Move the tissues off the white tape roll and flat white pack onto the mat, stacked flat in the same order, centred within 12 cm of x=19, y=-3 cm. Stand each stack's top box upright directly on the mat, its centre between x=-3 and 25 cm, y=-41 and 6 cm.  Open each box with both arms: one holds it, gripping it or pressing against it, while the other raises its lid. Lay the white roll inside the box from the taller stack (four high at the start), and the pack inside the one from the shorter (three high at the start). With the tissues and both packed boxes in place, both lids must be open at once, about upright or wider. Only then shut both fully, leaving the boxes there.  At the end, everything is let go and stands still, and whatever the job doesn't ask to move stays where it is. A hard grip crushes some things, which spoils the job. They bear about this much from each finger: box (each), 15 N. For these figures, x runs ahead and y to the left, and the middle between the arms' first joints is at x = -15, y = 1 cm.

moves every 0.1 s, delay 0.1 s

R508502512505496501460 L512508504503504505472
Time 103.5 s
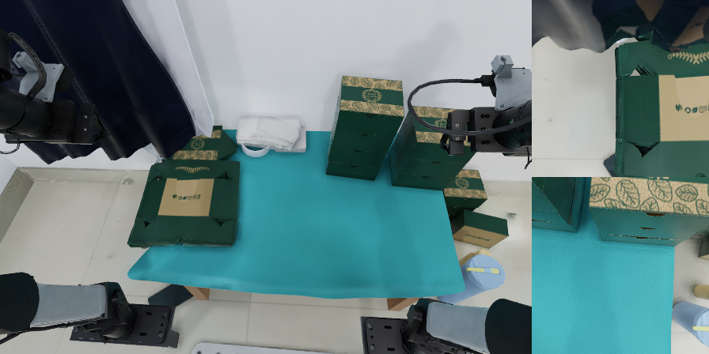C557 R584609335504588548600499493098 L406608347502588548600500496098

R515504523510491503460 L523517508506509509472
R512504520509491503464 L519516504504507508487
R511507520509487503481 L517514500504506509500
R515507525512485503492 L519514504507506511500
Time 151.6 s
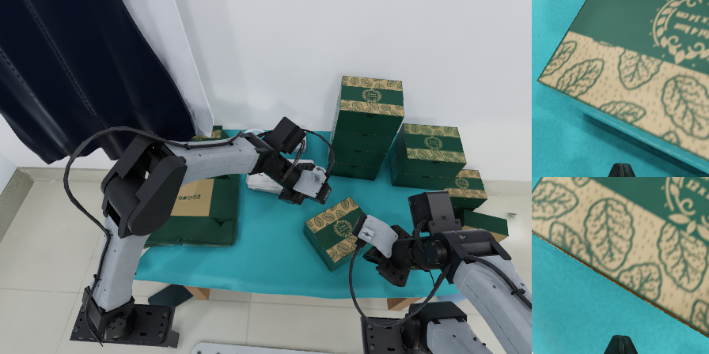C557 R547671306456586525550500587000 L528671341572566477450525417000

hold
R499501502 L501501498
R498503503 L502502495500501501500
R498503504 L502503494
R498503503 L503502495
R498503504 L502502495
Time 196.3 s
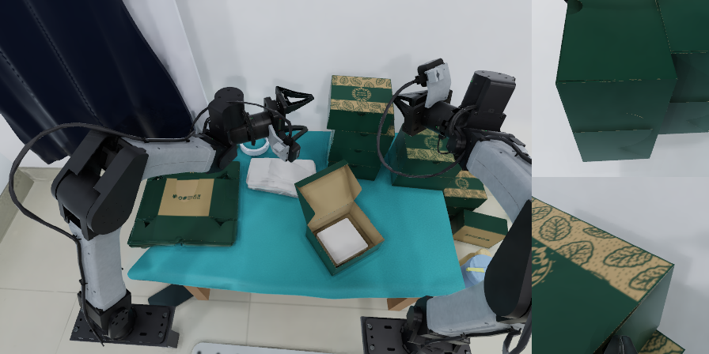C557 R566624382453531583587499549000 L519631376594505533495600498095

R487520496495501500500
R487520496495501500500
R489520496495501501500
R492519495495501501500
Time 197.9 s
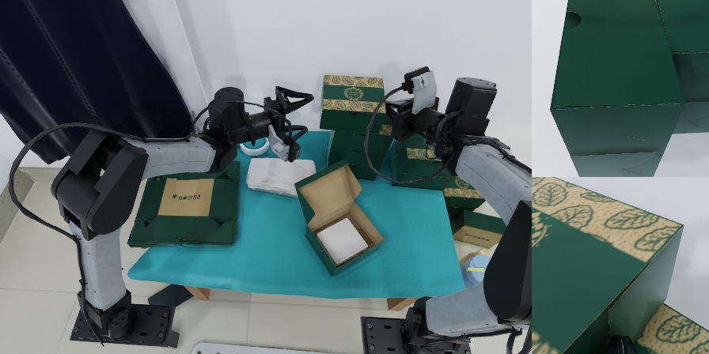C557 R561629381454534582588501548000 L519631376594505533495600498095

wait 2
R504499497 L502501495500497500500
R509498494 L504502490500493500500
R515495489 L513504494499494501500
R518489485 L522505498498496501500
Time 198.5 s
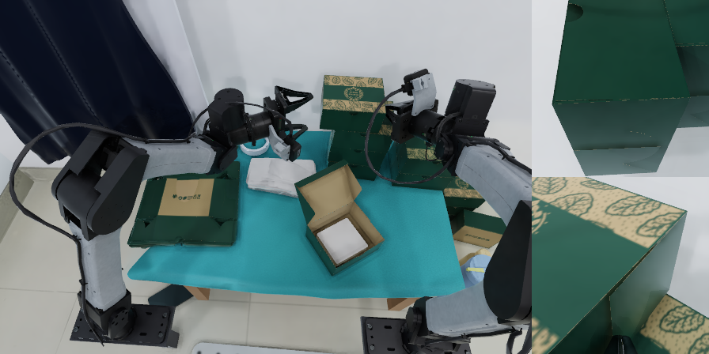C557 R562631380454536581588503548000 L519631377593505537496600499095

R520482478504499499500 L525499503
R518477475505498499500 L523499508
R514479479506497499500 L517501505
R511481482506496499500 L514501503
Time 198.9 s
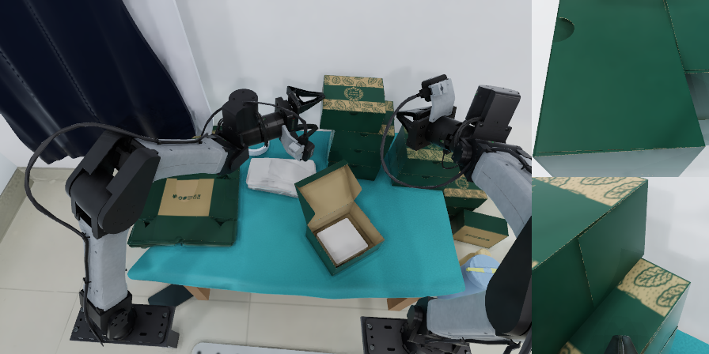C557 R569629374456537582589504546000 L525631378592505539495600499095

R509486483504496499500 L513500501
R508486484504497499500 L512500500
R506485486505497498500 L511501498
R505486488505497498500 L510501498
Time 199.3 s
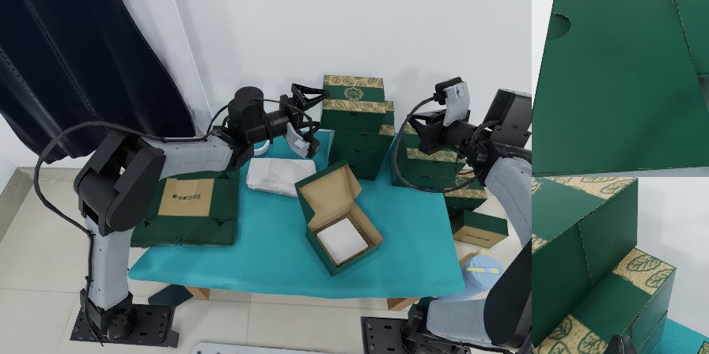C557 R573628370455537581588505547000 L528631380592505539495600499095

R505488490504498498500 L510501498
R504489492504498499500 L509501497
R502489494504498499500 L511501498
R501490495504498499500 L512501498
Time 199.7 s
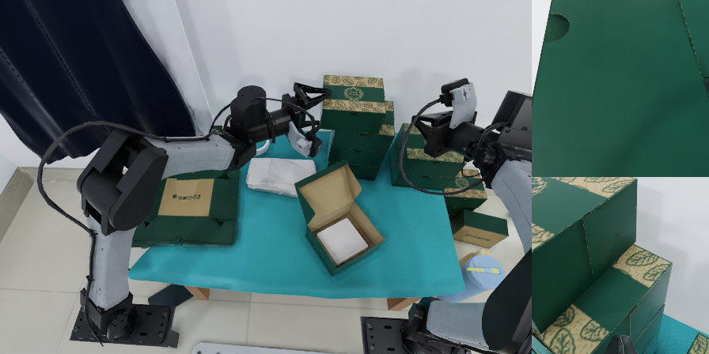C557 R574626367455537581588504547000 L529631380592505540495600499095

R500491496504498499500 L512500499
R501491496504499499500 L510501498
R501491496504499499500 L508501497
R501491498503499499500 L507502496
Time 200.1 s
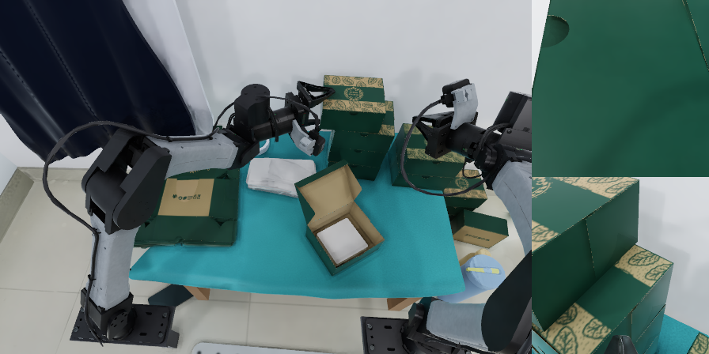C557 R574626367454536581588504548000 L530630381592505540495600499095

R500494499 L506502496
R501497500 L506502496
R501497501 L505501496
R501498501 L503501498
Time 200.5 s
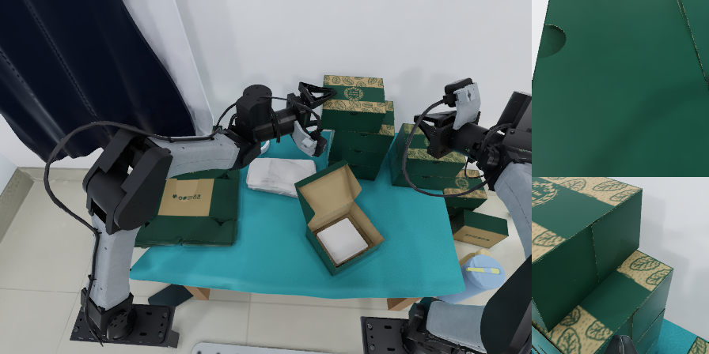C557 R574625366454535581587502549000 L532631380592506539495600499095

R500498501
R500498501
R500498501
R500498501
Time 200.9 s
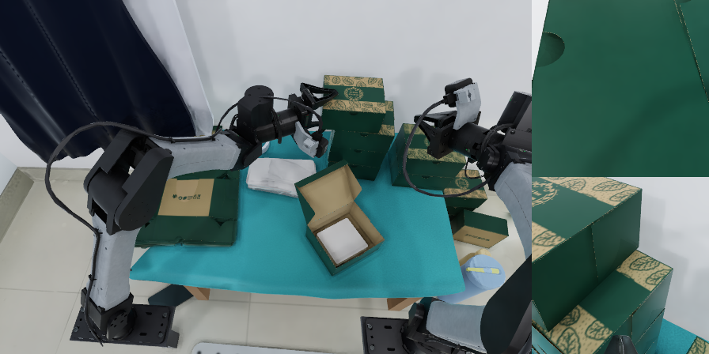C557 R574625366454535581587502549000 L532631380592506539495600498095

R500498501
R500498501
R500498501
R500498501
R501498501
R501498501
R500498501
R500498501
R501498501
R501498501
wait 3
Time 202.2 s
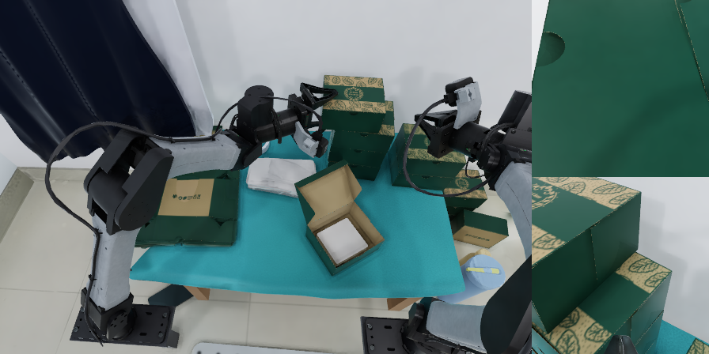C557 R574624366454534582587502549000 L532631380592506539495600498095

L500499500500500500495
L500500500500500500495
L500499500500500500495
L500499500500500500495
L500499500500500500495
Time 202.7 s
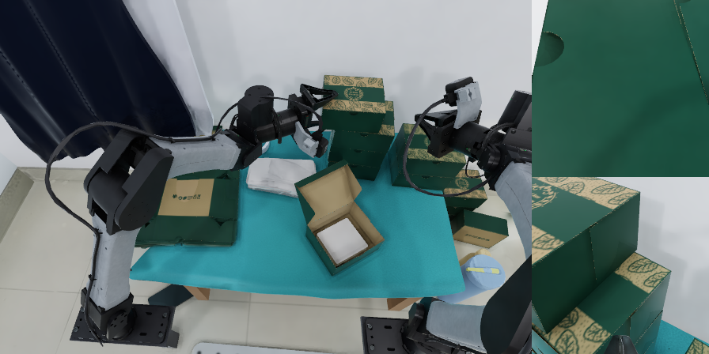C557 R574624366454534582587502549000 L532631380592506539495600497089

L500499500500500500495
L500499500500500500495
L500499500500500500495
L500500500500500500495
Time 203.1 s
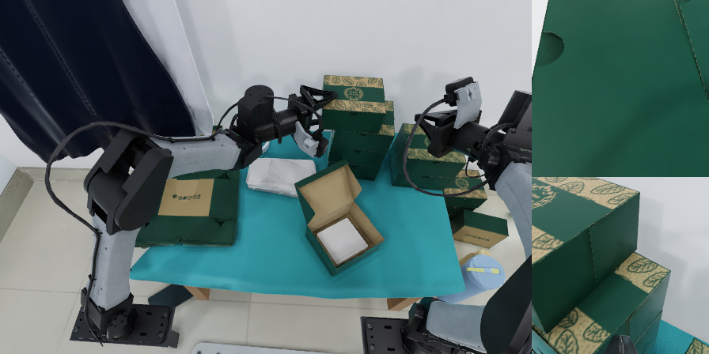C557 R574624366454534582587502549000 L532631380592506539495600497082

L500500500500500500495
L500499500500500500495
L500500500500500500495
L500499500500500500495
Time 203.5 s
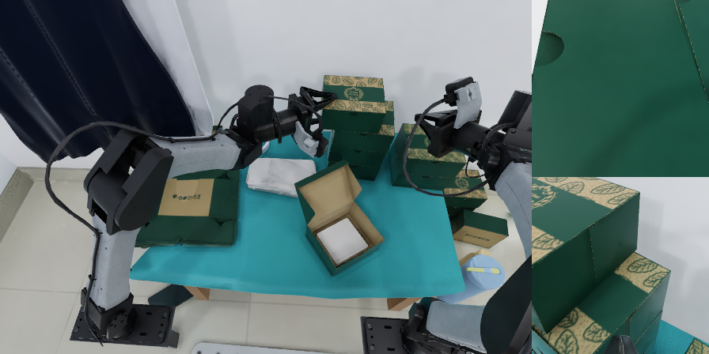C557 R574624366454534582587502549000 L532631380592506539495600497075

L500500500500500500495
L500500500500500500495
L500500500501500500495
L500500500500500500495
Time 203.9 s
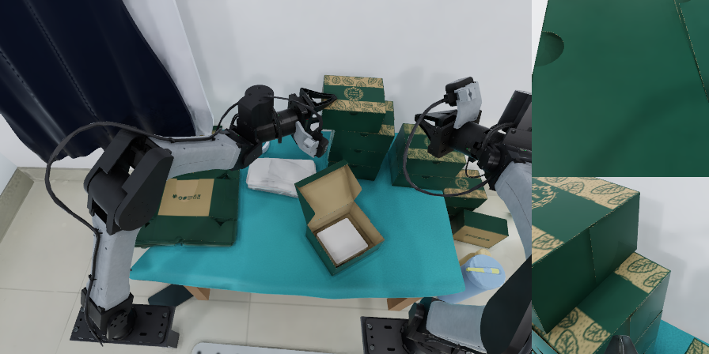C557 R574624366454534582587502549000 L532631380592506539495600497067

hold
hold
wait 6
L500500500500500500495
L500500500500500500495
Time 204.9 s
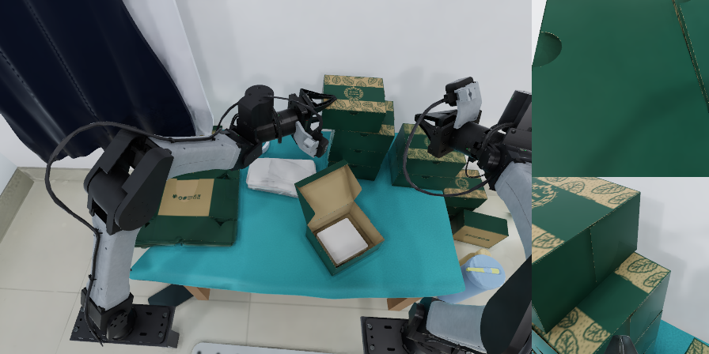C557 R574624366454534582587502549000 L532631380592506539495600497064

L500500500500500500495
L500500500500500500509
hold
L499496500
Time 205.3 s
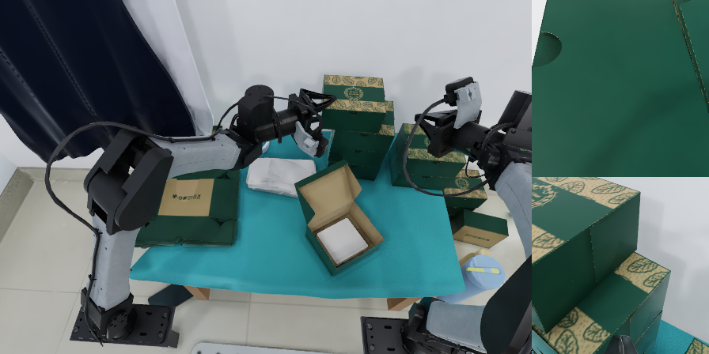C557 R574624366454534582587502549000 L532631380592506539495600497063

L498492500
L497487500
L494481500
L491474500
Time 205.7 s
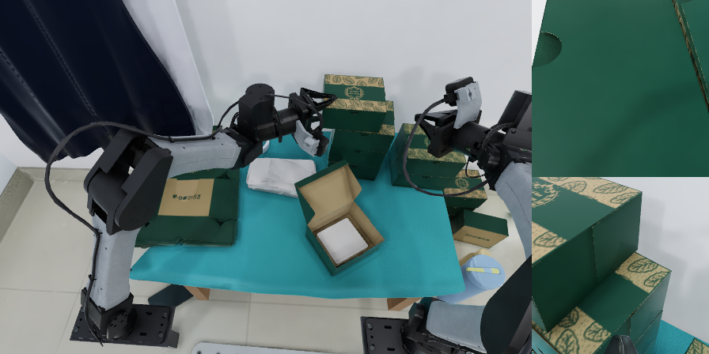C557 R574624366454534582587502549000 L532631380592507539494600496063

L488466499
L475465492501495499500
L463465487502491500500
L466470489502491499500
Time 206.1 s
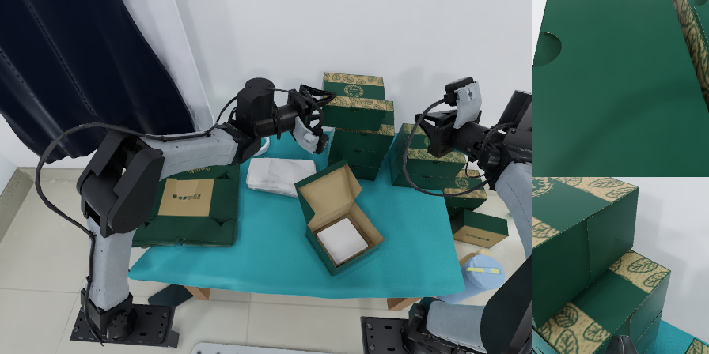C557 R574624366454534582587502549000 L530627379591510540491599494063

L464475487501488500500
L460486484499486502500
L457490480498485503500
L459485475499484502500
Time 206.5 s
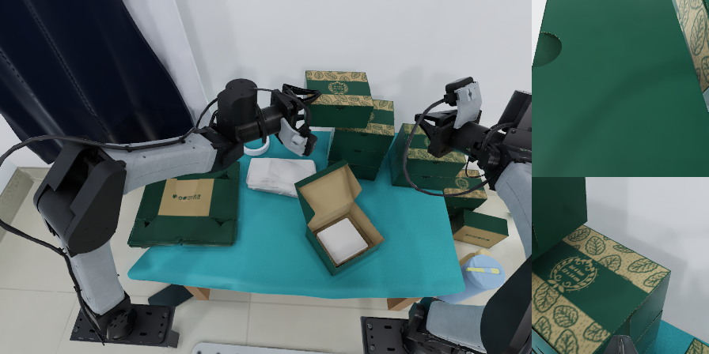C557 R574624366454534582587502549000 L520623374586513549490599492063

L460484472500484502500
L463488469499484502500
L464491468499484502500
L464495467499484502500
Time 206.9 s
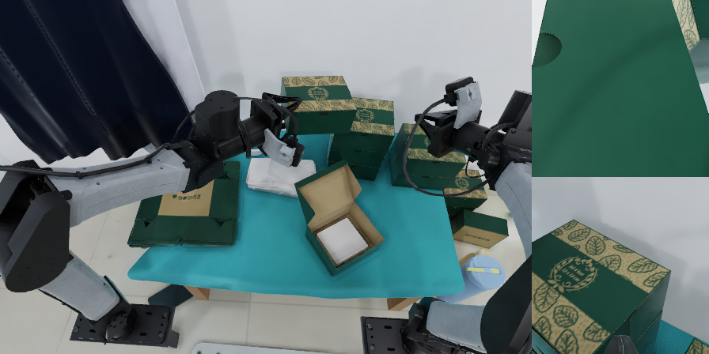C557 R574624366454534582587502549000 L510619365578517561487599489063

L465497468499484502500
L466499467499484502500
L466501467499483502500
L467502467499484502500
